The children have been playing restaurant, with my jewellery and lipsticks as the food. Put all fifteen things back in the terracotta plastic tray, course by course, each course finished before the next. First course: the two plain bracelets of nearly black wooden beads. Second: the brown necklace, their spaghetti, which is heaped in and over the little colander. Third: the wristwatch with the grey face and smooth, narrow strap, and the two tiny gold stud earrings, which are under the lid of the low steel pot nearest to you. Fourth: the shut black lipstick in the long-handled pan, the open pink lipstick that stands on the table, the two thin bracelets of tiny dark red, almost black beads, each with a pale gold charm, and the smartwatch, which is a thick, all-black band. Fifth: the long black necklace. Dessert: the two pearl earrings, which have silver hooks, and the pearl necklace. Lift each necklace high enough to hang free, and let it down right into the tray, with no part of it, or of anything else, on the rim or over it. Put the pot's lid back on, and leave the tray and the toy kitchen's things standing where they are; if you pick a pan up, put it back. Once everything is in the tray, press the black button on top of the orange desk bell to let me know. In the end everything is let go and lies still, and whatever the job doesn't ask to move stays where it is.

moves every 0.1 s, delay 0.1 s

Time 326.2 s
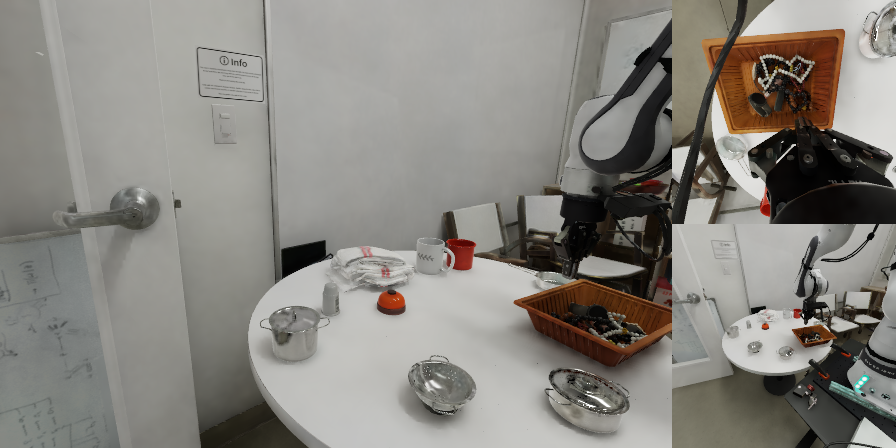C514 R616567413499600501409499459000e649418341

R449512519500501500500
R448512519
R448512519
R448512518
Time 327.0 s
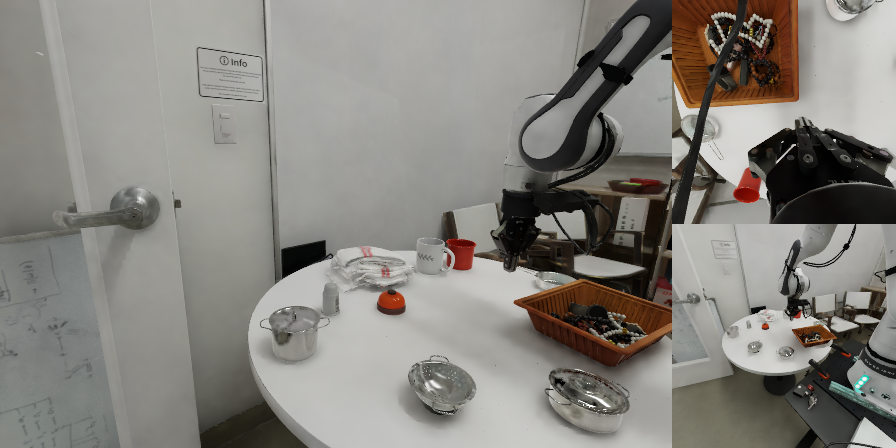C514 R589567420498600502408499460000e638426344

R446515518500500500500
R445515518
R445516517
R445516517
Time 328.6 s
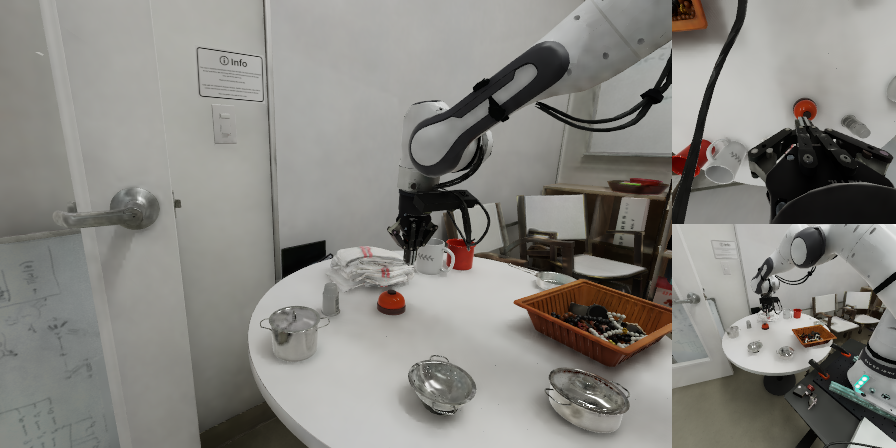C514 R538569434498600505408500460000e618459351

R480519505
R482519504
R484518504
R487517502
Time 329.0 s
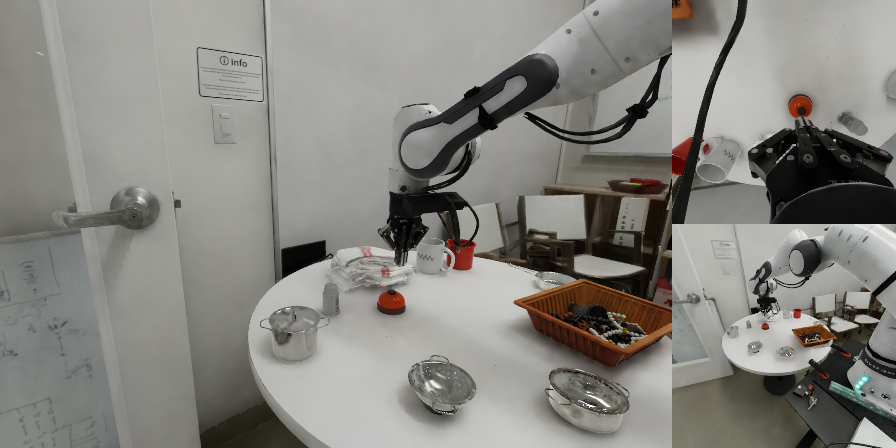C514 R534570435498600506408501460000e617465352

R489518502
R490519501
R492519500
R493517499
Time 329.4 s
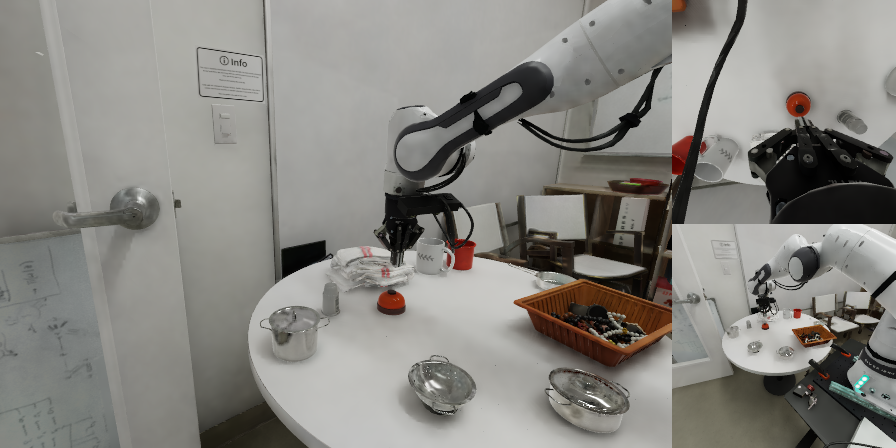C514 R532571436498600506408501460000e616469353

R495516498
R495515497
R496514497
R496514497
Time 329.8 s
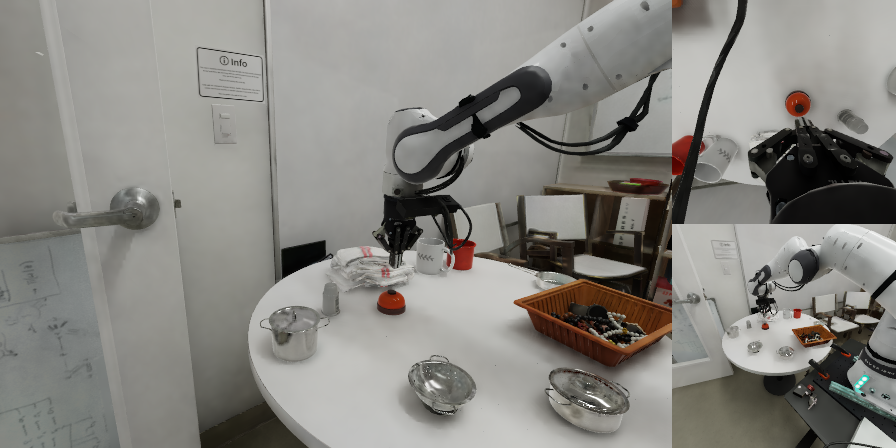C514 R531572436499600506408501460000e616471353

R495512498
R495507500
R495502501
R496498500
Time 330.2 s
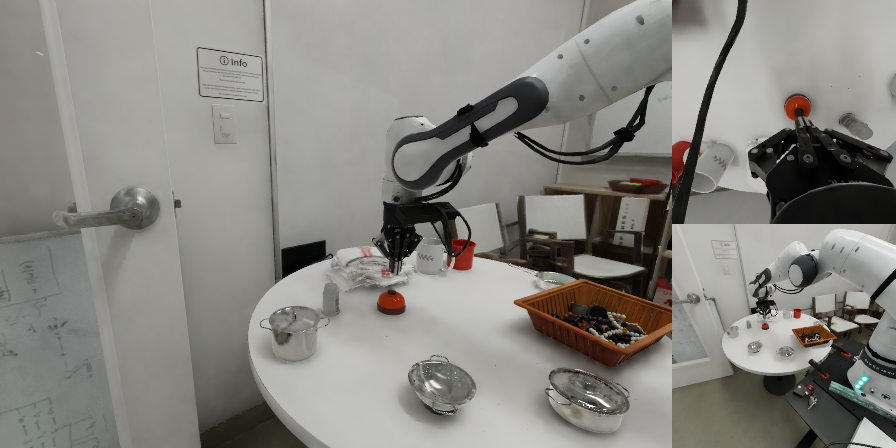C514 R531576435498600504408500460000e616475354

R498496499
R499497499
R501499498
R501500498
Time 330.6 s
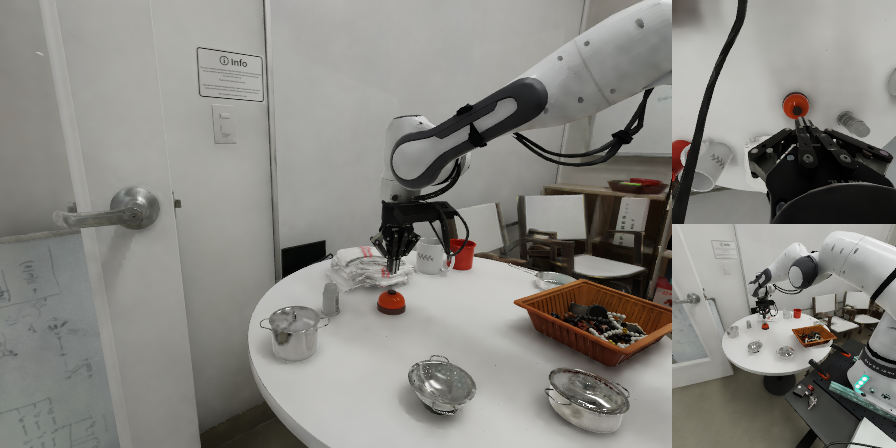C514 R530575436497600504408499460000e616476354

R502500498
R502500498
R502500498
R502500498
R502500498
R502500499
R501499499
hold
R500498499
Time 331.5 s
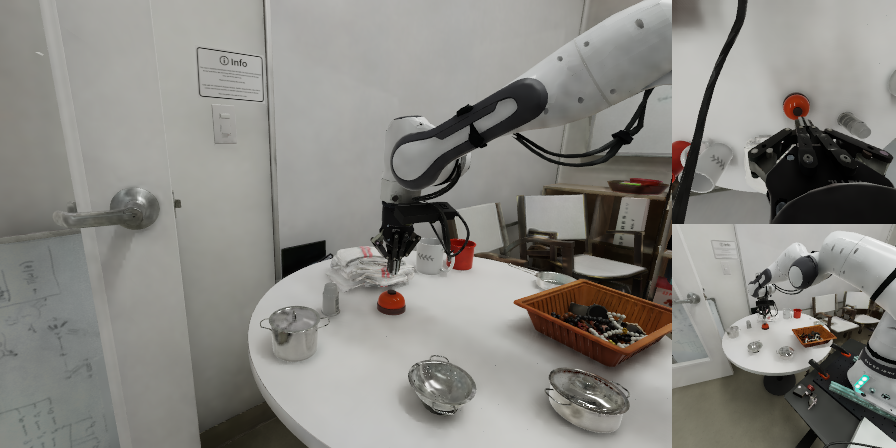C514 R530576436498600504408499460000e616476354

R500498499
hold
hold
hold
R499507501
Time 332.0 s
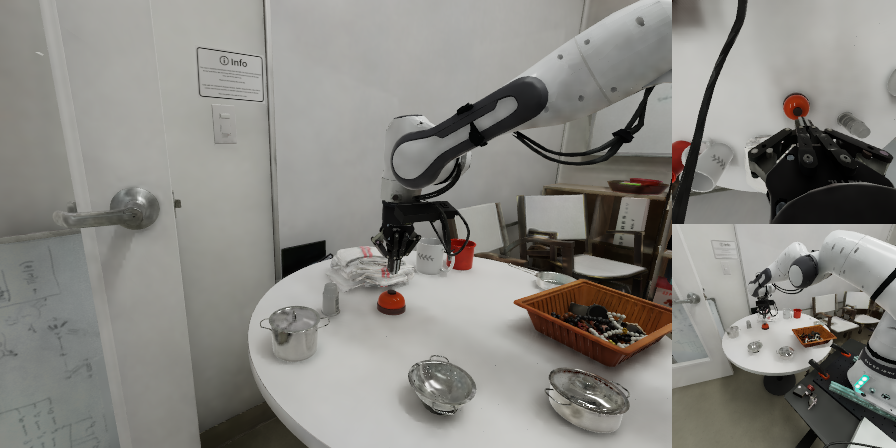C514 R530575435498600504408499460000e616475354

R498515503
R498522505
R497527507
R495524508
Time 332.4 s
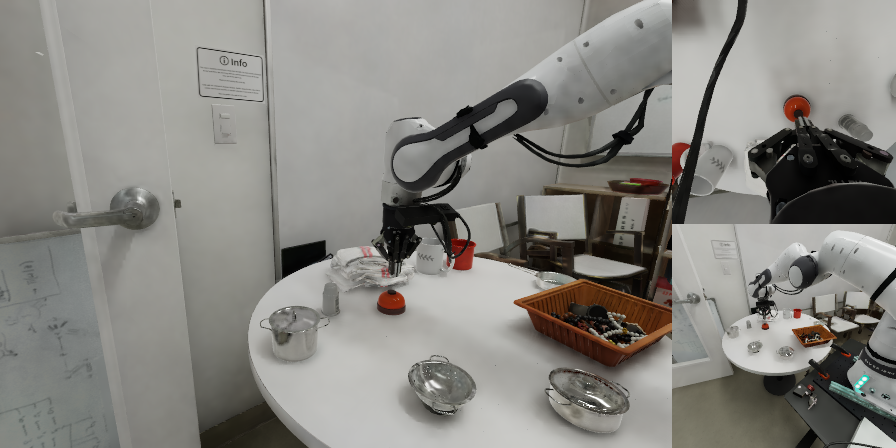C514 R531578435499600503408500460000e616476354

R494521509
R494518509
R494513509
R495511508
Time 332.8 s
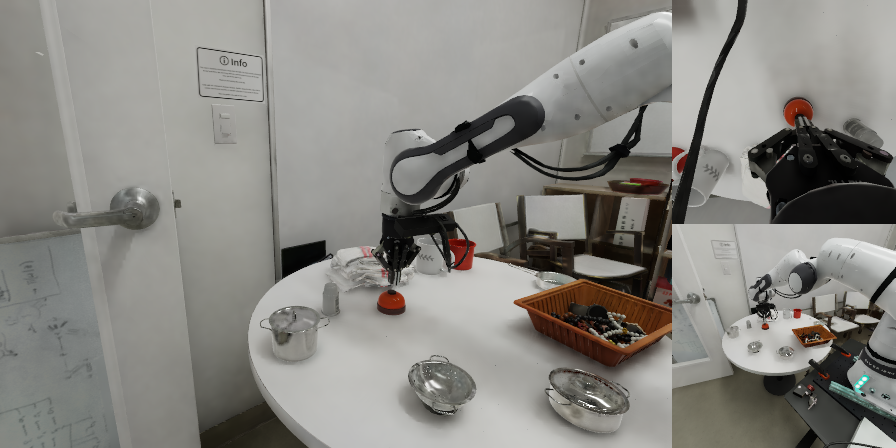C514 R531583435499600503409500459000e616481355

R495510507
R496511507
R496512506
R497514506
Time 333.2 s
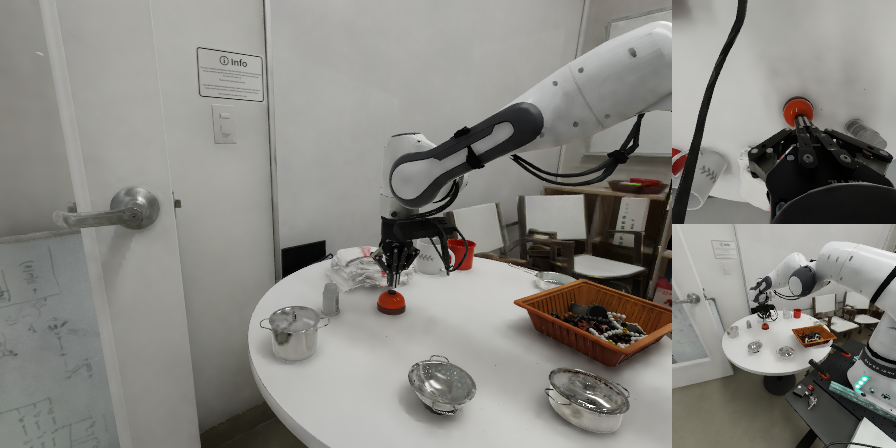C514 R530584435499600504409500459000e616484355

R497515506
R497512506
R496509506
R496507506
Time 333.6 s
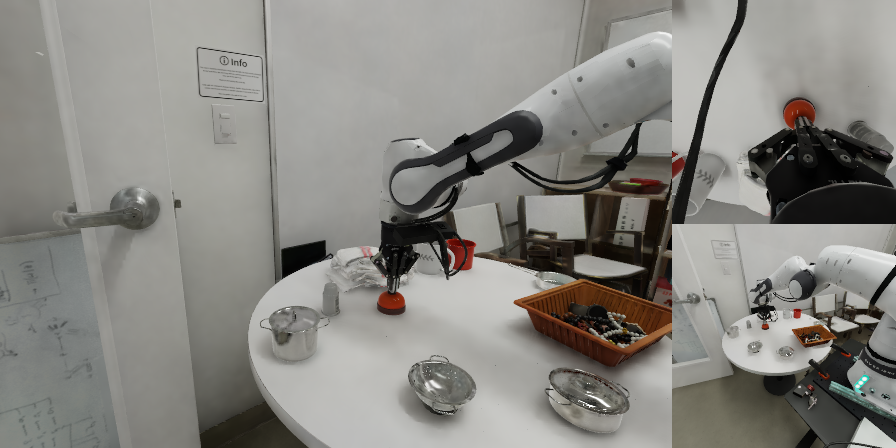C514 R530587435499600504409500459000e617487355

R496505505
R497505505
R498506504
R496504505
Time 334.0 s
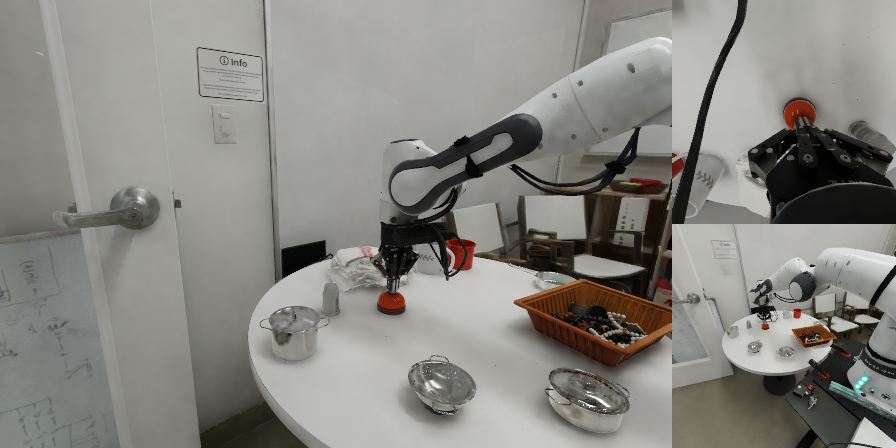C514 R531588435499600503409500460000e617489355

R495503505
R495503505
R495503505
R495503505
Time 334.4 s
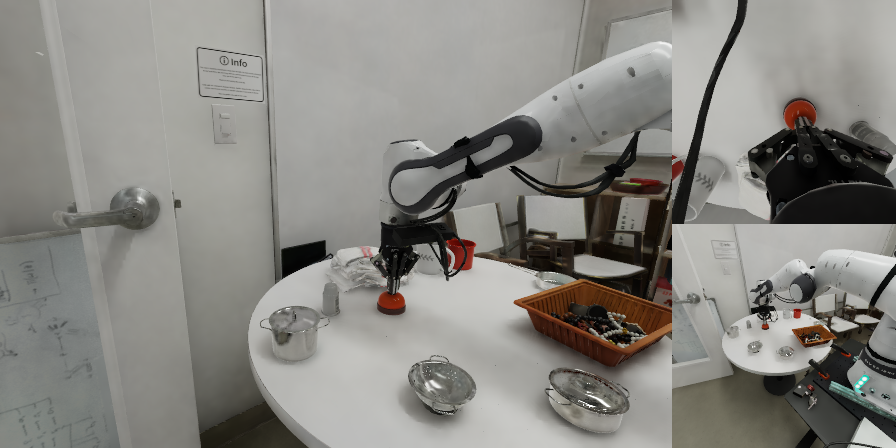C514 R531588435499600502408500460000e617490356

R495503505
R495503505
R495491505
R496479505
R498460503502499502540
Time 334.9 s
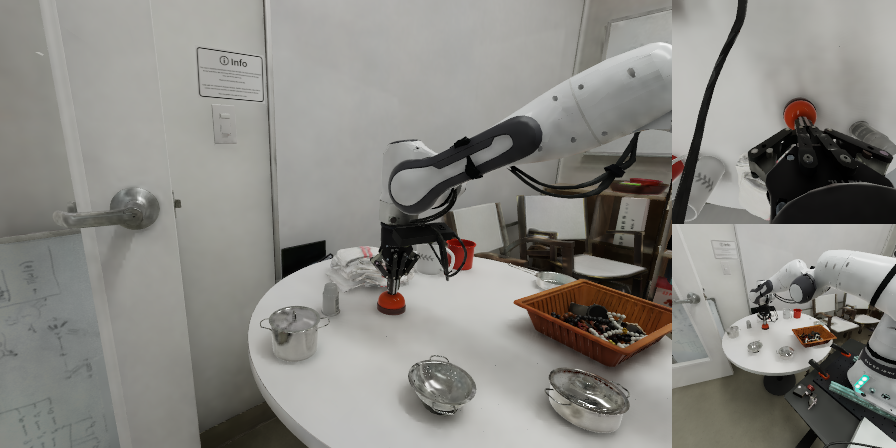C514 R531588435499600502408500460000e617489356

R500442501502499502540
R509428491502499502540
R509438487502498501540
R520437475501497500540
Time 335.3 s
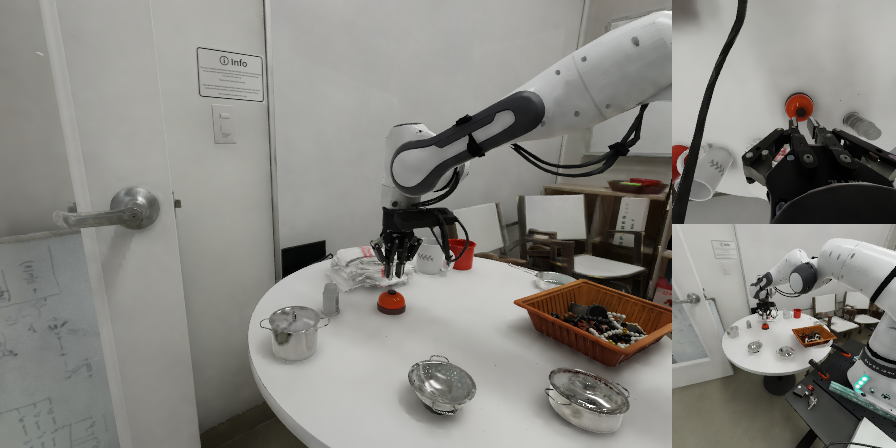C514 R531577437498600503408499462024e617478355

R527446471501497500540
R532450469502497500540
R532456472502497501538
R530461476503497501529
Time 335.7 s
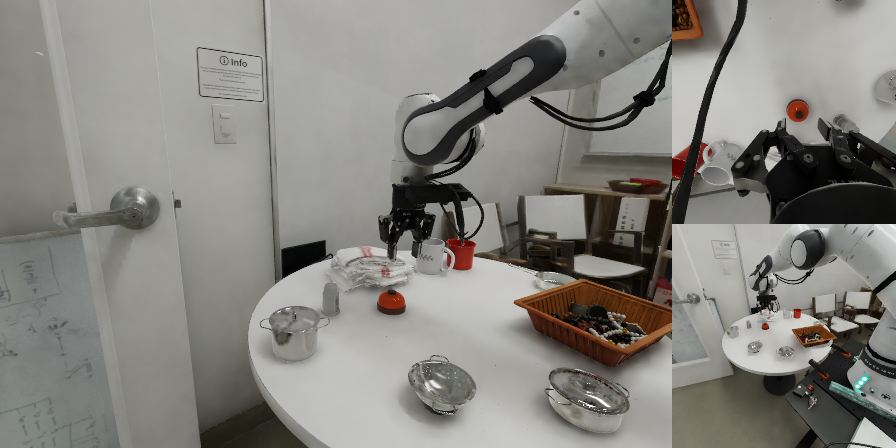C514 R536565430498600501408499462059e618458351

R522470484503497501520
R515478492504497501511
R508484498504498501500
R504487503504498501500
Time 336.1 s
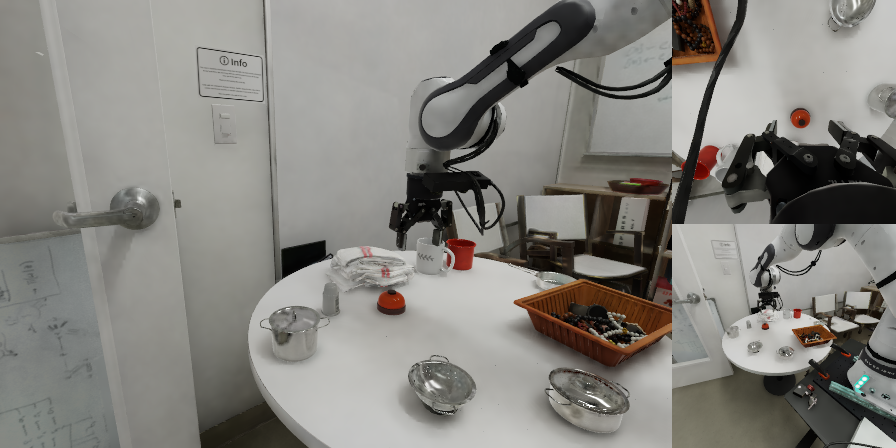C514 R542559424499600500408499462084e622446347

R501487505505498502500
R499487507505497502500
R499487505504498502500
R499490502
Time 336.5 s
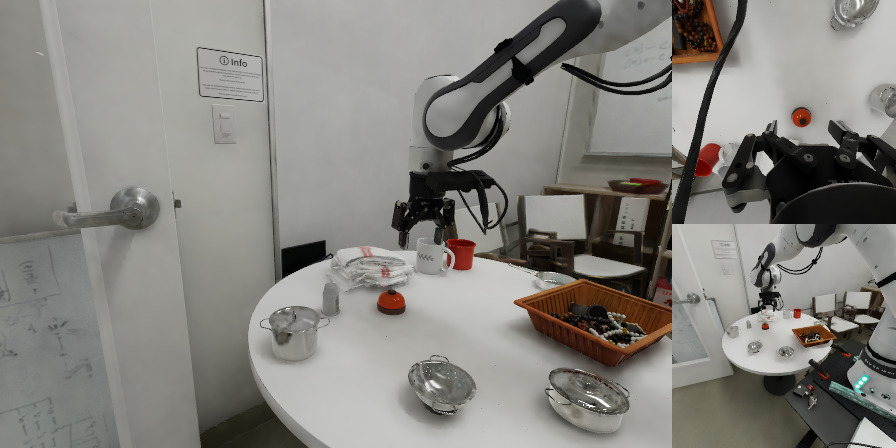C514 R543558425498600503408499461084e622444346

R500494501
hold
R500502501
R499503501
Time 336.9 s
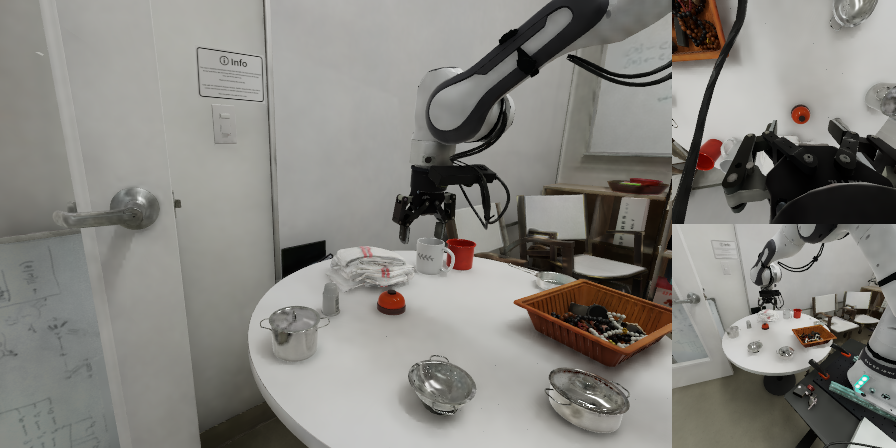C514 R543555425497600504408499460084e623442345

R499503501
R498502501
R498502501
R498502501
R498502501
R498501501
R498501501
R498501501
R498501501
R498501501
R498501501
R498500501
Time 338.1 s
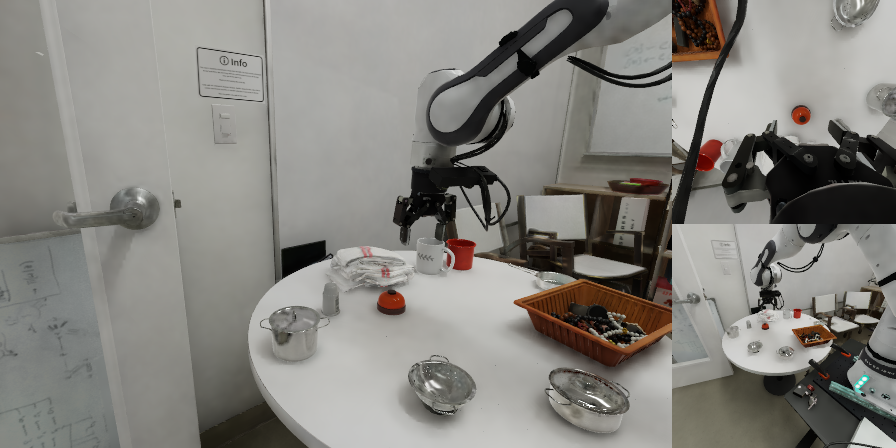C514 R543556425497600504408499460084e623442345

R498500502
R498499501
hold
hold
hold
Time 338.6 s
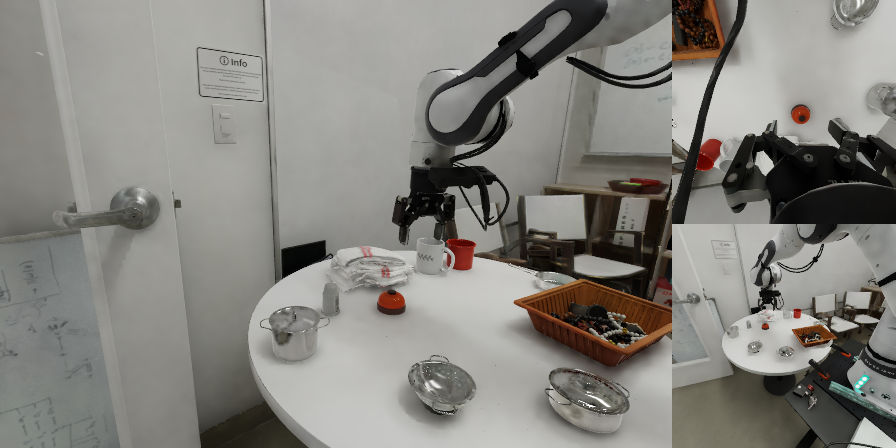C514 R543556425497600504408499460084e622443345

hold
hold
hold
hold
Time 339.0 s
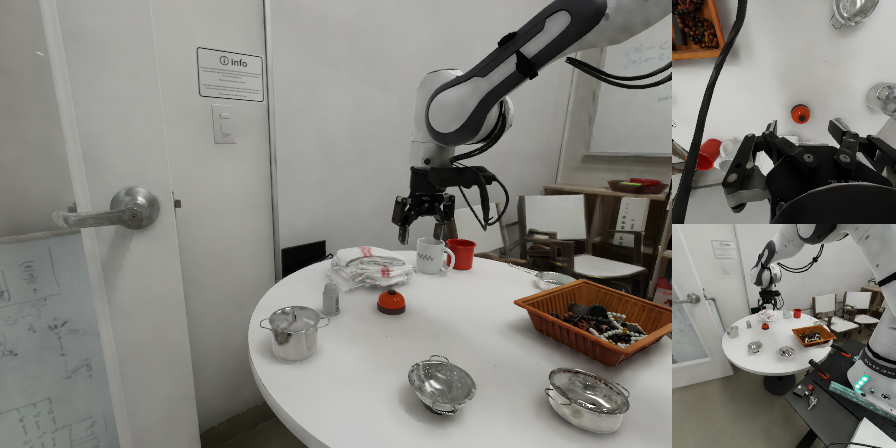C514 R542556425497600504409499460084e622443345

hold
hold
hold
hold
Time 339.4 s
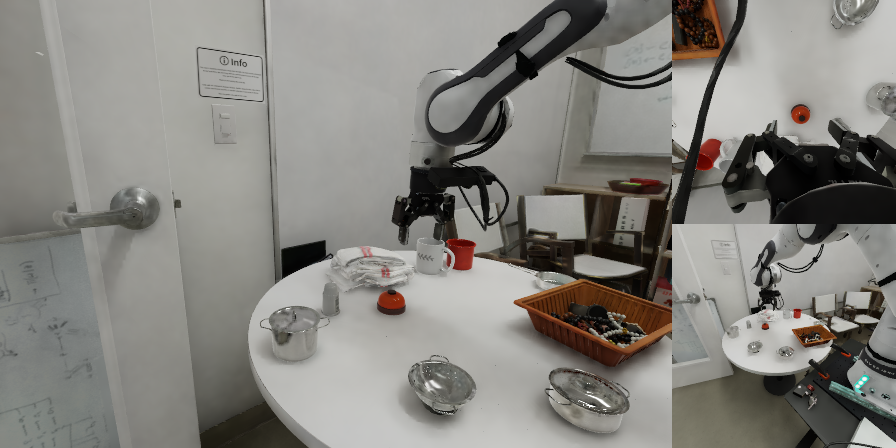C514 R542556425497600504409499460084e622443345

hold
hold
hold
hold
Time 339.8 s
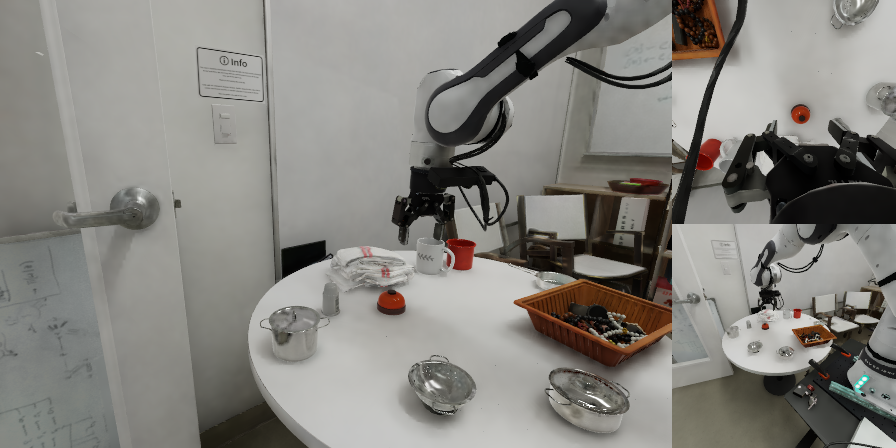C514 R542556425497600504409499460084e622443345

done
